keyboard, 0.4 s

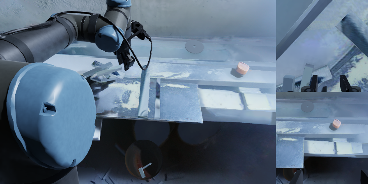R 372 341 288, 4 88 47, 100 -1 -6, 88. L -76 654 553, -1 100 0, 62 1 -79, 39. Camera 762, -2 85 53, 100 2 0

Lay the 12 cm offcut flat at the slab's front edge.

L> a24 r4 w18 k1 e11 x1
